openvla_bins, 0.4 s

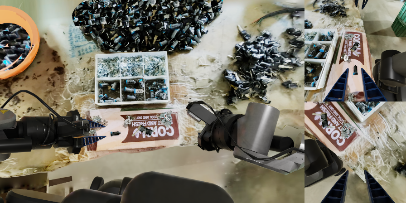R 160 85 847, -22 5 98, 59 -79 17, 34. L -156 93 849, 81 3 58, 11 97 -21, 26. Camera 942, 0 -21 -98

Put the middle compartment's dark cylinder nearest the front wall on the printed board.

done
